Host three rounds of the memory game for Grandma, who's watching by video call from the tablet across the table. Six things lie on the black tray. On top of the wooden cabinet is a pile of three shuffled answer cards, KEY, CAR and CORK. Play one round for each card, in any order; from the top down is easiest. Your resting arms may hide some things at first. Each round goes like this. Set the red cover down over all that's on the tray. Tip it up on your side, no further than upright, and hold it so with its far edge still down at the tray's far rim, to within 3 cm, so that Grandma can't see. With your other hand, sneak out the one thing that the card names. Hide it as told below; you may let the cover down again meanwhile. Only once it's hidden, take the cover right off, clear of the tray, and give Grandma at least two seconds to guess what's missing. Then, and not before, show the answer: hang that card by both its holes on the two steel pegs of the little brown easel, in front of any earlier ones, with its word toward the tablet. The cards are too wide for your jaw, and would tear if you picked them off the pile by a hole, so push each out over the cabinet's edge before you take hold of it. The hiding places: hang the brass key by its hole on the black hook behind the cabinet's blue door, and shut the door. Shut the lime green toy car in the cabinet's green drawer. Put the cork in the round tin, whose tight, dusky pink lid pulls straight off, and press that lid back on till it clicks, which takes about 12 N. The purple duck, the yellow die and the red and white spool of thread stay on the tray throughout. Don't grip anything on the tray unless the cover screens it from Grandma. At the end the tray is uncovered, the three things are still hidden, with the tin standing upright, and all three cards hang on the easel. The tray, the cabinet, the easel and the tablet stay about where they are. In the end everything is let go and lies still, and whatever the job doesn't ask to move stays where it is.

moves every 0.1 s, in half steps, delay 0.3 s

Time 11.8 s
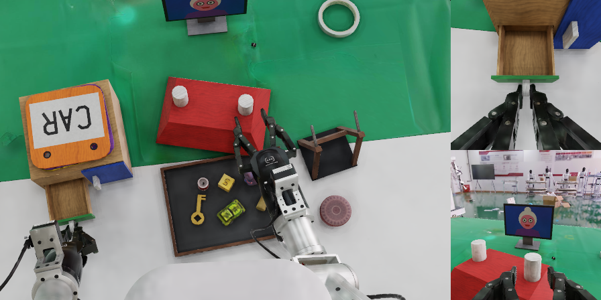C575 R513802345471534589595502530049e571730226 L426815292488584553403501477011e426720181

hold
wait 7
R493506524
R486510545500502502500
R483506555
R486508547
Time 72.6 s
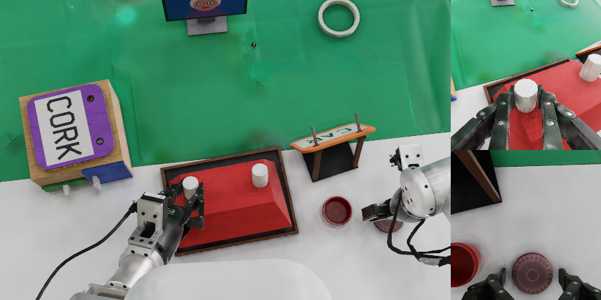C575 R586826298501600498600499505081e605705245 L487798311528571564404518522030e446728190

L483484565462498492490e474470673
L487486563462498492490e472450669
L479492559462500494490
L484498551460498492490
L490500546460498492490
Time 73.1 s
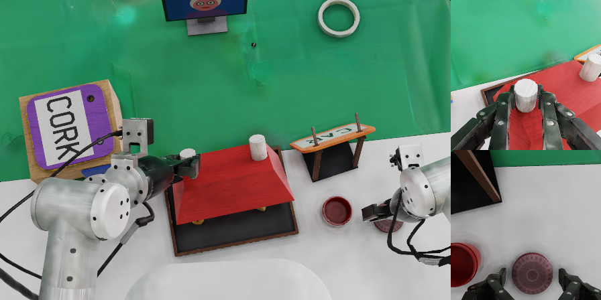C575 R586826298501600498600499505081e605705245 L485794324535586536407533512030e443727228

L497496526476498495490
L501492512492498498490e494464536
L504498500e492492506
L494502500
L496500502
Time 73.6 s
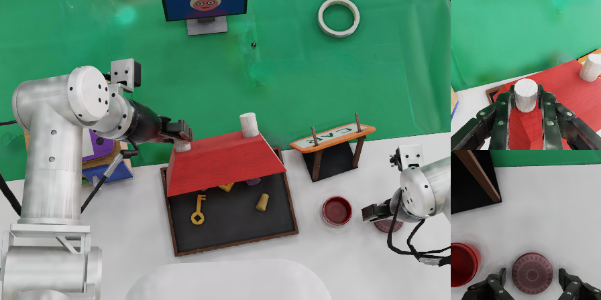C575 R586826298501600498600499505081e605705245 L482794333540591512408540501030e443709259

hold
hold
hold
hold
hold
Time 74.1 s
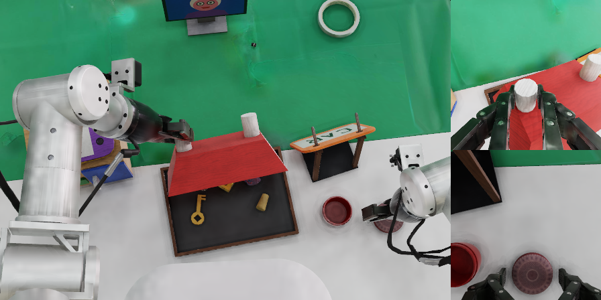C575 R586826298501600498600499505081e606705244 L482794333540591512408540501030e442708260

hold
R498478502502500502500
R496454504506498502500
R482452509522494509493
R464464508535490516493
R438472493543492518484
R413472486545498520488
R389478471535504520482
R387484467525510517488
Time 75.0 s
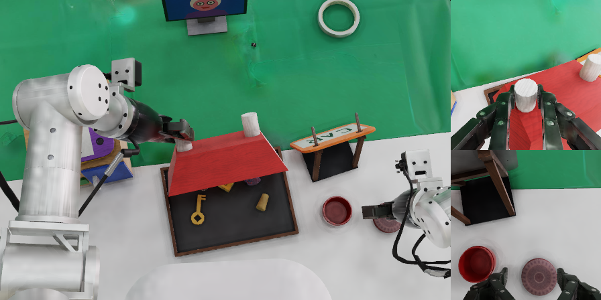C575 R581817301494598518599505509074e613699234 L482794333540591512408540501030e442708260

R381488472515516515483
R385492474507520512489
R387492483499526512484
R389494485491528512488
R388494497482532509487
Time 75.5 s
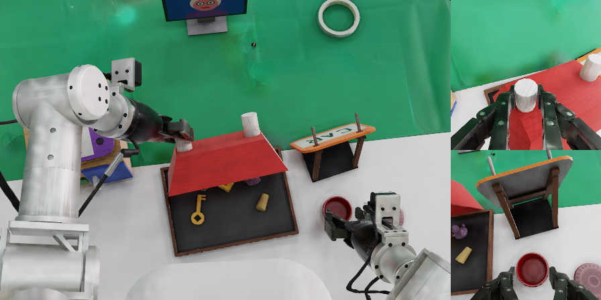C575 R557812297485589544599515503051e610705216 L482794333540591512408540501030e442708260

R386494505474534509492
R399496523463532510495
R418500530453528510500
R464492540476518505500
R491490528496506500500
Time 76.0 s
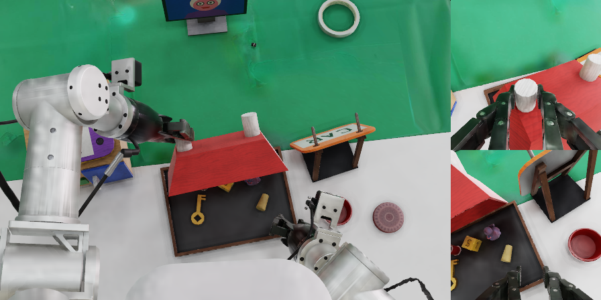C575 R530813293490594531594519473034e585725217 L482794333540591512408540501030e442708260

hold
hold
hold
hold
R493514526500502502500
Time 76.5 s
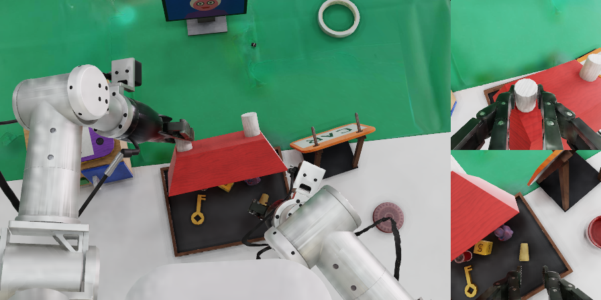C575 R523812297490598517590516461033e572729232 L482794333540591512408540501030e442708260

R490530550
R492534544
R497532526
R497534512
R496534510
R498520504500500500467
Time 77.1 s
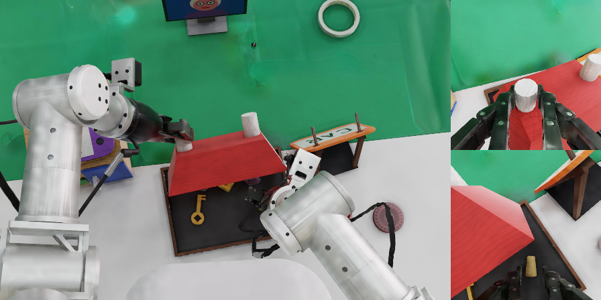C575 R521817304489598517590517460033e569728237 L482794333540591512408540501030e442708260

R500506500500500498467
R500500500500500500477
R498500500500500500482
R500500502500500500482
R502500502500500500482
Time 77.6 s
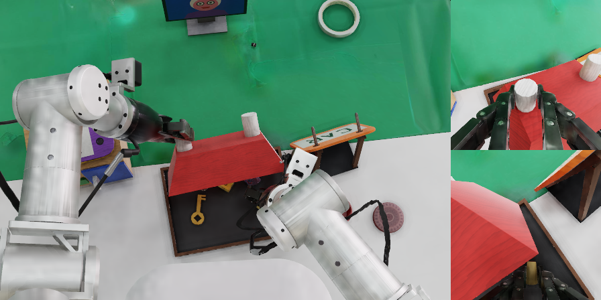C575 R520822305489598517590517459018e567728238 L482794333540591512408540501030e442708260

hold
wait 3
R502478494
R507454488
R506450468
R508458450
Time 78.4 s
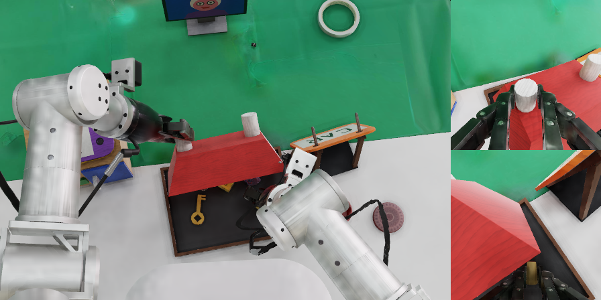C575 R521822305489598517590517459018e568728237 L482794333540591512408540501030e442708260

R522474453504496502490
R533484470510492504490
R573490487508486506490
R600492497504482506490
R631494520498486498490
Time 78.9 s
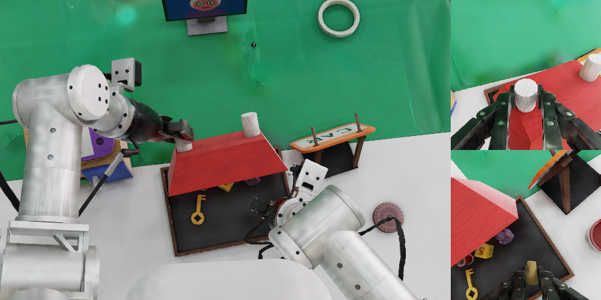C575 R524812298488597520590519461018e576727232 L482794333540591512408540501030e442708260

R625498520490486496490e578446534
R617508528477494487490e532462580
R607518523465498476490
R551510518479498485490
R511500513494500496490
